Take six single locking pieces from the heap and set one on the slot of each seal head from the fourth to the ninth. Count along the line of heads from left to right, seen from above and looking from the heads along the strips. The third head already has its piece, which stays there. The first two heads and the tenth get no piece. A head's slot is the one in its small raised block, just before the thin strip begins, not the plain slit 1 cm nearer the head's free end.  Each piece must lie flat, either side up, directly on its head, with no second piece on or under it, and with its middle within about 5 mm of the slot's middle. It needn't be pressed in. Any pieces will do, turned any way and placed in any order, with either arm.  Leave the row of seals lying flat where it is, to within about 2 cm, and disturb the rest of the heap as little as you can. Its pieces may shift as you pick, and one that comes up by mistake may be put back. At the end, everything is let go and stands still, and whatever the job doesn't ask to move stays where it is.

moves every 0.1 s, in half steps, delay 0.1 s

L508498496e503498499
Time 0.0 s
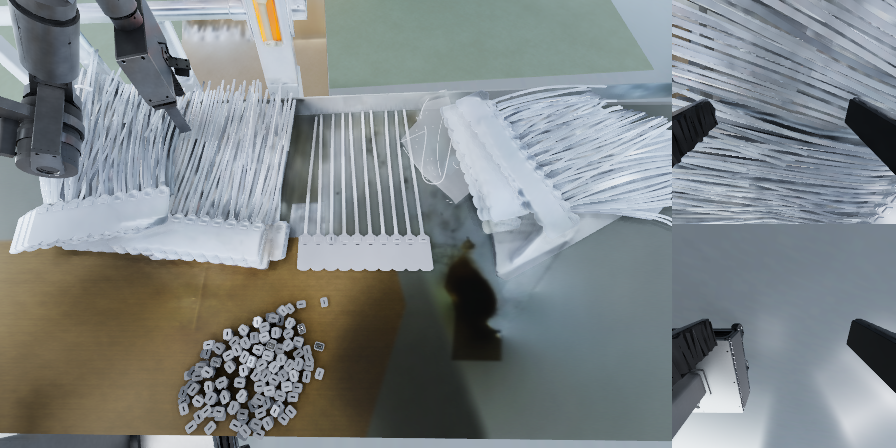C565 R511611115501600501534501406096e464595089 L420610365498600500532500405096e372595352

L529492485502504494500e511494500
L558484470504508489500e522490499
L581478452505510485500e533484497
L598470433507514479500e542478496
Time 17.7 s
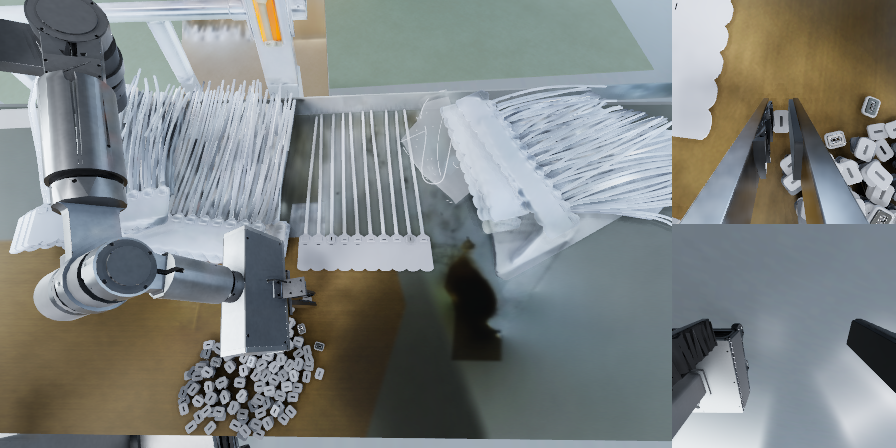C565 R511611115501600501534501406096e464595089 L491631275549587507513500401011e417556342

L592496541e506496483
L599494550e506496483
L598494558e507496481
L591496566e505496480
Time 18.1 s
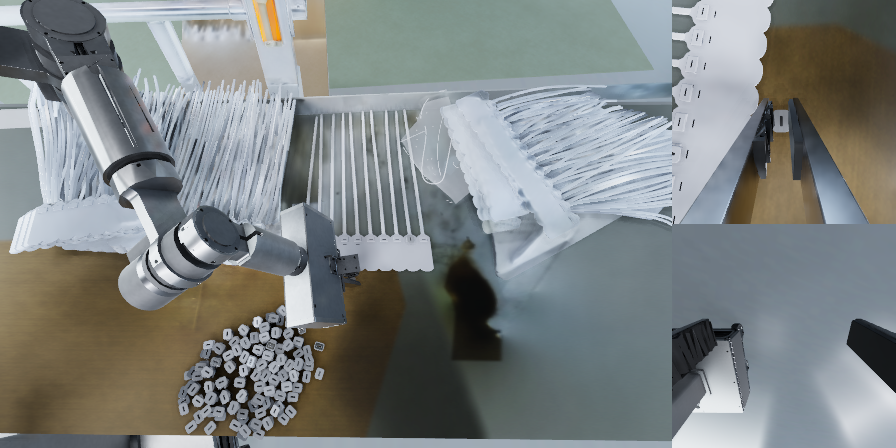C565 R511611115501600501534501406096e464595089 L512630286549587507513501401011e418555339

L581498571e504496482
L567500568e503496484
L551502559e502498488
L534502546498498499490e503498492
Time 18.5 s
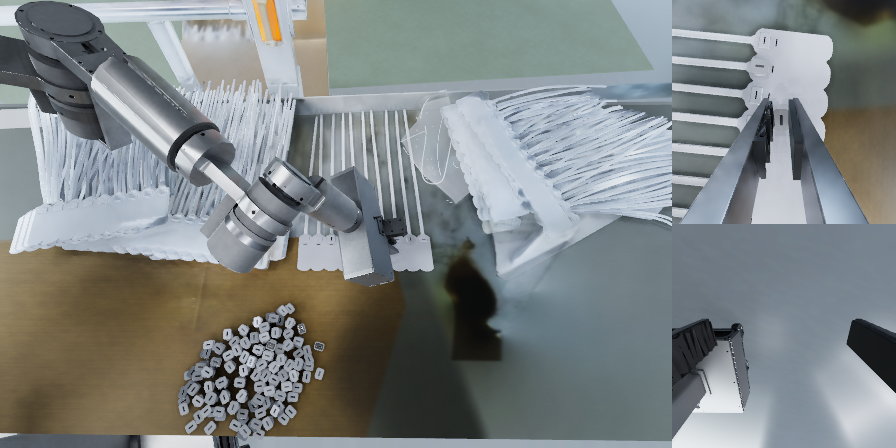C565 R511611115501600501534501406096e464595089 L526631300549587507513501401011e419554335

L520500528e501500498
L507500509e500502500
hold
hold
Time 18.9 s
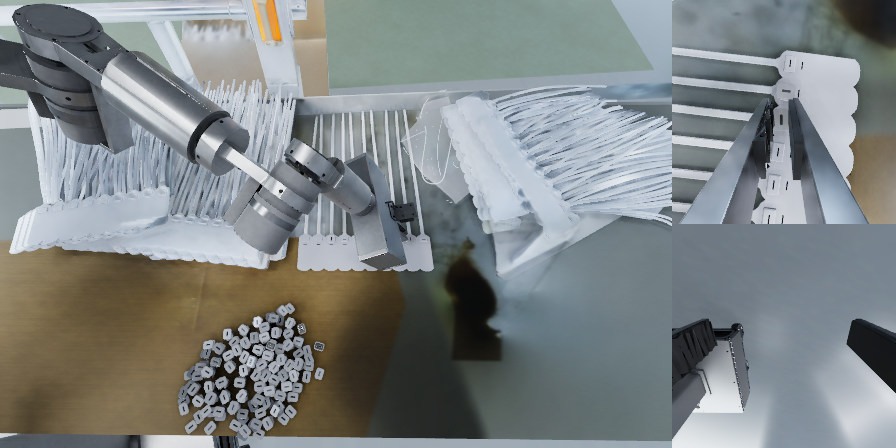C565 R511611115501600501534501406096e464595089 L530631305549587507514500401011e420554334

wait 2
L498502499
L498504499
L498506499
L498506499
L498504499
L500504500
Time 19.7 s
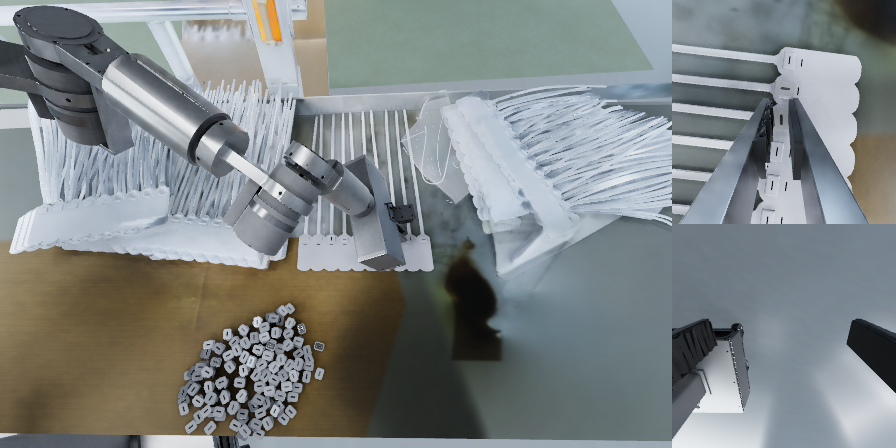C565 R511611115501600501534501406096e464595089 L530632305550587507514500401011e420555334

L500504500
L498504499
L500506500
L500506500
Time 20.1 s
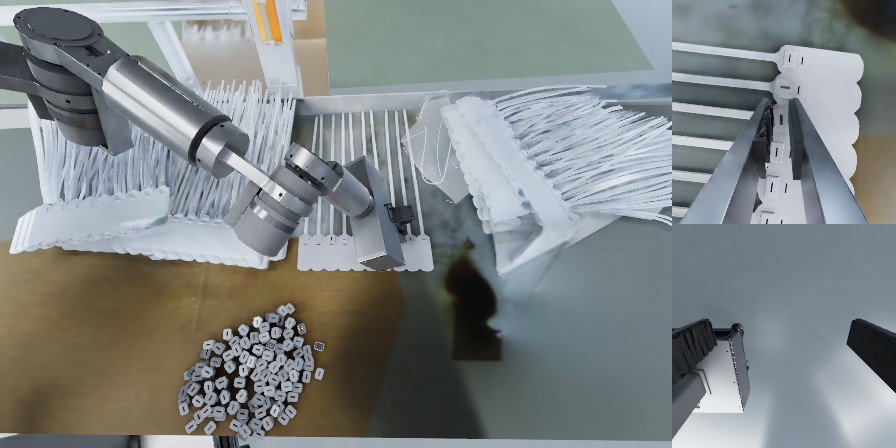C565 R511611115501600501534501406096e464595089 L530632305550587507514500401011e419555333

L498506499
L500504500
hold
hold
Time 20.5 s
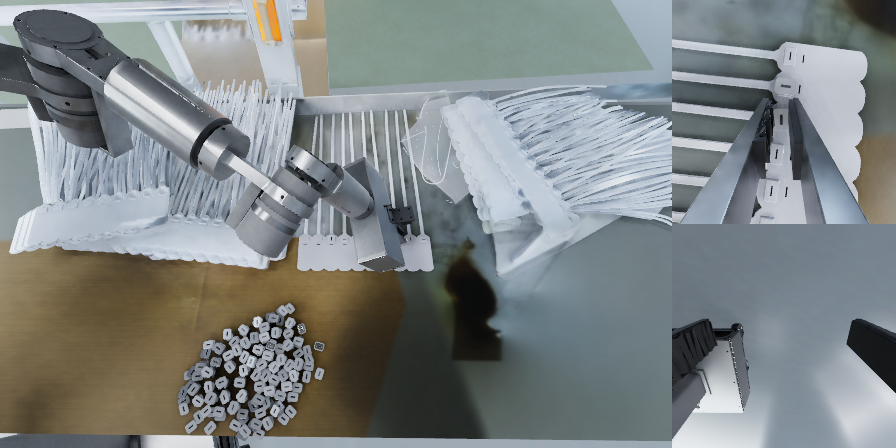C565 R511611115501600501534501406096e464595089 L530633305550587507514500401011e419555333

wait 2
L498502499500500500514
L498502499500500500512
L500490500
L500476500
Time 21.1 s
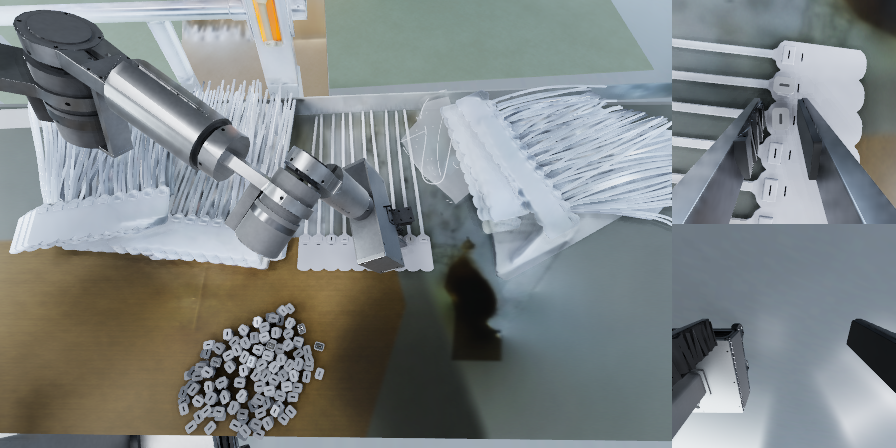C565 R511611115501600501534501406096e464595089 L530633304549587507514500401023e419555333

L502482501
L502494501
hold
hold
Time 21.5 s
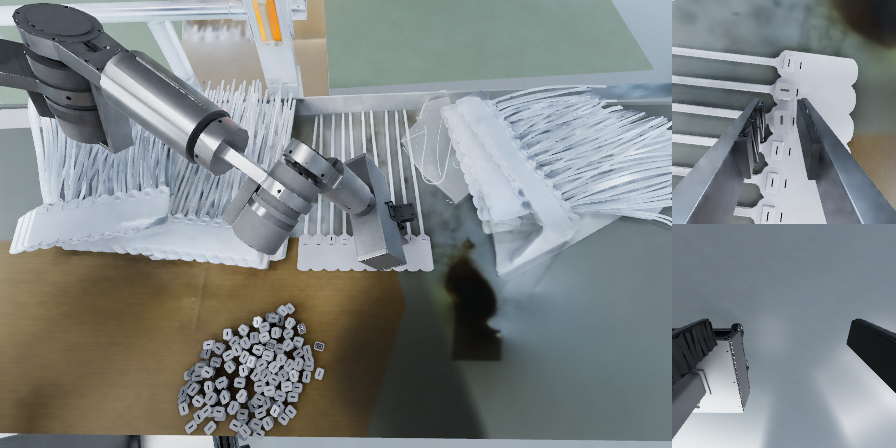C565 R511611115501600501534501406096e464595089 L530630304550587507514500401022e420554334

hold
L496498488500504500500e499502504
L485494452501510498500e498502506
L466492411501518496500e498502506
L444494382501524498500e497502508
L424496369500528500500e500500506
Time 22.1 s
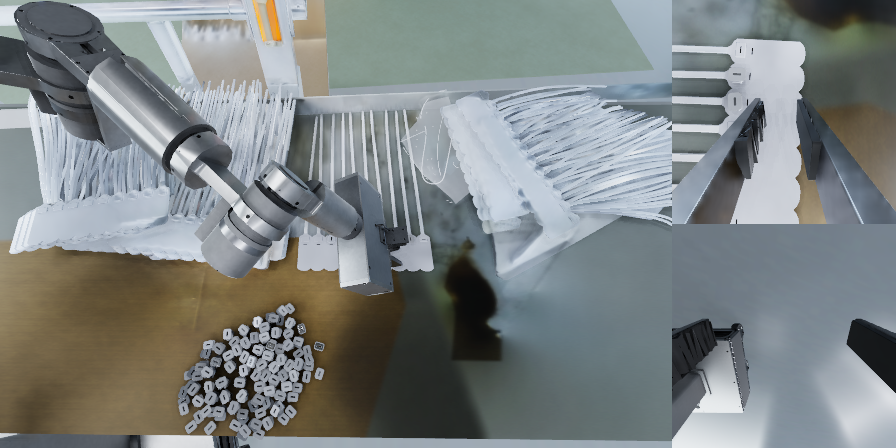C565 R511611115501600501534501406096e464595089 L524629290551586502503500400022e420554335

L405500368500530500500e499500508
L394506381500530500500e497502508
L394508403499526502500e498502506
L410510430501520503500e499500504
